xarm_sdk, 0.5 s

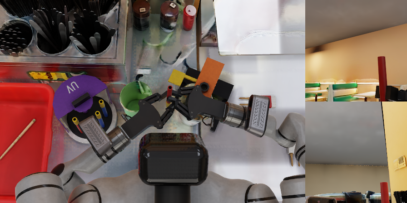R 276 -12 281, 22 94 25, 97 -23 -1, 11. L 276 -4 250, 59 -79 17, -80 -59 0, 27. Camera -62 38 1220, 33 0 -95, -1 -100 0
right.set_servo_cartesian([276.3, -12.3, 281.2, -1.8, -75.4, -101.3])
right.set_gripper_position(140)
left.set_servo_cartesian([276.3, -4.0, 249.7, 0.9, -80.0, 125.6])
left.set_gripper_position(349)

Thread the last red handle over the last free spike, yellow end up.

right.set_servo_cartesian([276.3, -12.5, 280.9, -1.8, -75.5, -101.2])
right.set_gripper_position(0)
left.set_servo_cartesian([276.3, -4.7, 250.2, 2.5, -80.2, 124.0])
left.set_gripper_position(0)
